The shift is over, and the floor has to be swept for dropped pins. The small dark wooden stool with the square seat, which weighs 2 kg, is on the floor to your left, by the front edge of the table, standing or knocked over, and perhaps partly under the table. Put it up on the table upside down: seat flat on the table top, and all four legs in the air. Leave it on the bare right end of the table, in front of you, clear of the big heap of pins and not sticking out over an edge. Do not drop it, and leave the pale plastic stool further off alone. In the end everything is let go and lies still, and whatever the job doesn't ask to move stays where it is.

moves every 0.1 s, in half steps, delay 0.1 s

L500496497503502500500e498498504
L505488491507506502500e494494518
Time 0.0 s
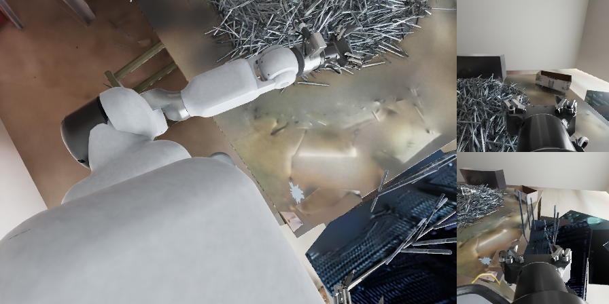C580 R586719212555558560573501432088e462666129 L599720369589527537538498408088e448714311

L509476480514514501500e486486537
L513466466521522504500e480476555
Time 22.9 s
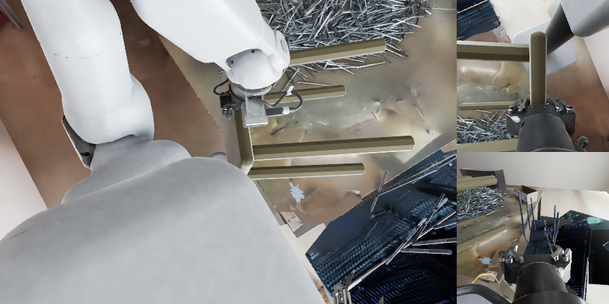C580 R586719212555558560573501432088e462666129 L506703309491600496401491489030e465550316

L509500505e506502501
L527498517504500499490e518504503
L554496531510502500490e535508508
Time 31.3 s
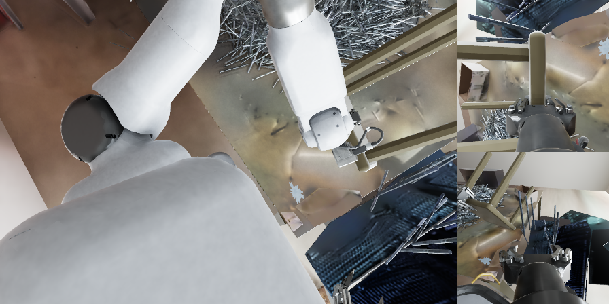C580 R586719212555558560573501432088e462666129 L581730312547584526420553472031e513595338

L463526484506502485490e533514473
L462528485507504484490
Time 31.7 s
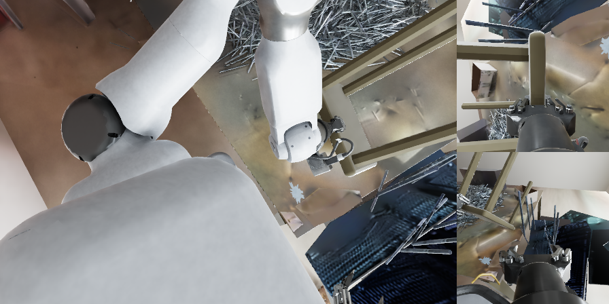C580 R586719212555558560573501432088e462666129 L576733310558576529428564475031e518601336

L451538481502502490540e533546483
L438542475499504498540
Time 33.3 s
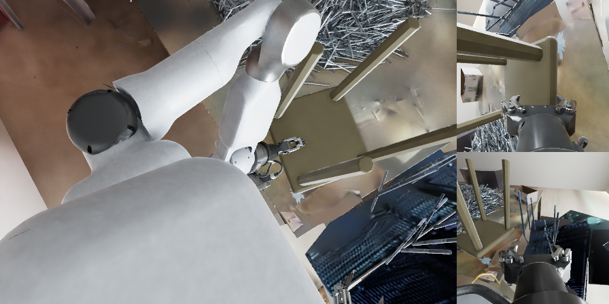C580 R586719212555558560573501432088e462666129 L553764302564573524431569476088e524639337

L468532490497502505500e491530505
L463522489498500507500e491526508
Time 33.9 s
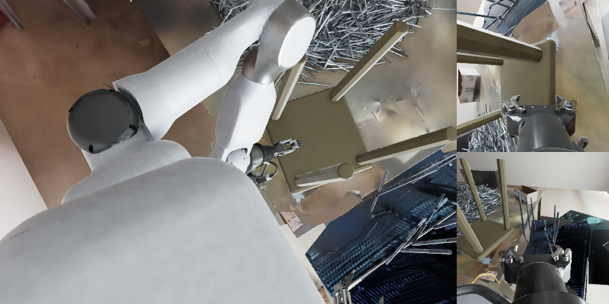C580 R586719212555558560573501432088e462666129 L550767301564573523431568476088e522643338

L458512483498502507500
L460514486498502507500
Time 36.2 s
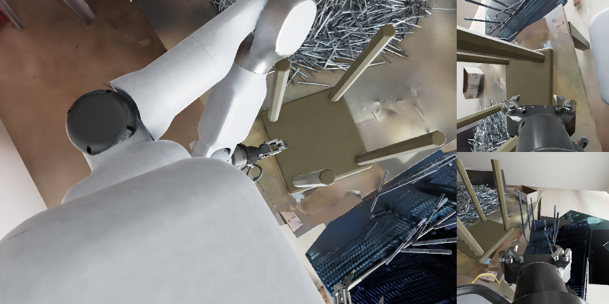C580 R586719212555558560573501432088e462666129 L538749297563574523430567476088e521634340

L504496499
L504498499
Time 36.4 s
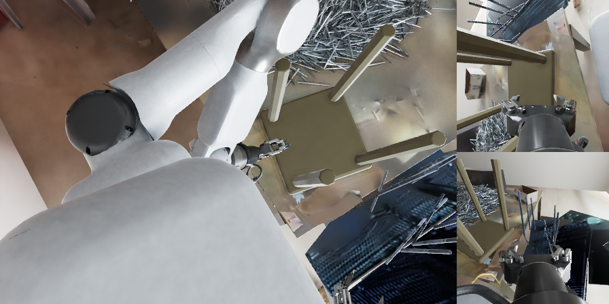C580 R586719212555558560573501432088e462666129 L538748297563574523430567476088e522633340

L503498500
L503498500
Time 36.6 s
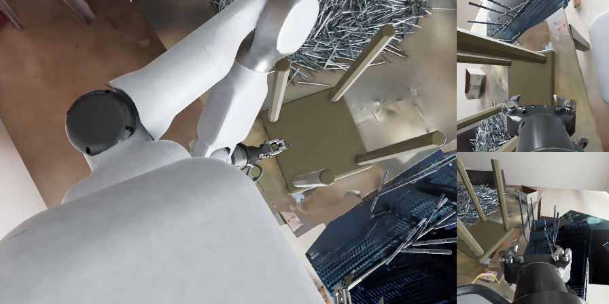C580 R586719212555558560573501432088e462666129 L538748297563574523430567476088e522633340

L503498500
hold
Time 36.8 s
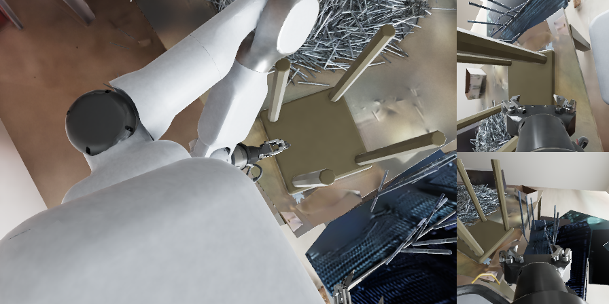C580 R586719212555558560573501432088e462666129 L538748297563574523430567476088e522633340

hold
hold
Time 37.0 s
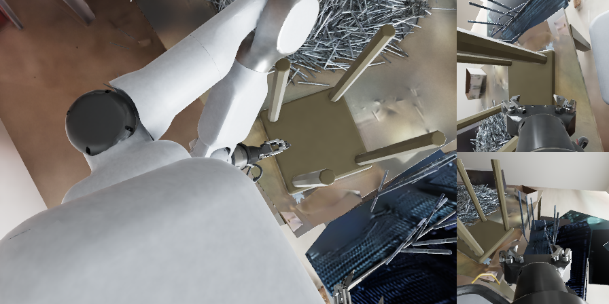C580 R586719212555558560573501432088e462666129 L538748297563574523430567476088e522633340

hold
hold
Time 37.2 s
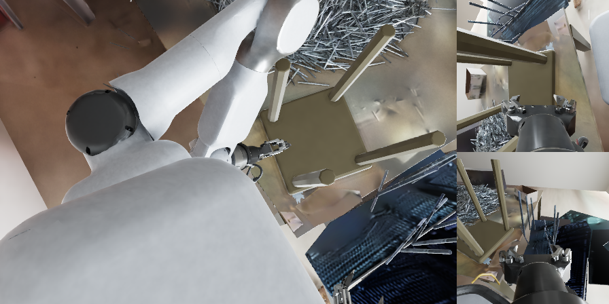C580 R586719212555558560573501432088e462666129 L538748297563574523430567476088e522633340

hold
hold
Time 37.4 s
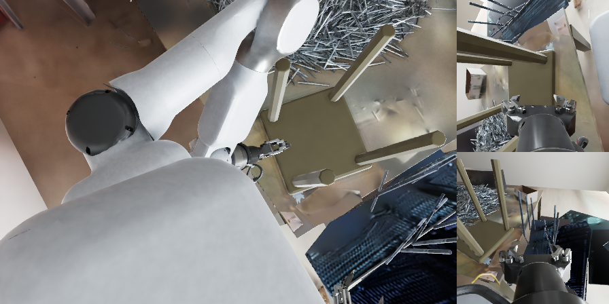C580 R586719212555558560573501432088e462666129 L538748297563574523430567476088e522633340

done
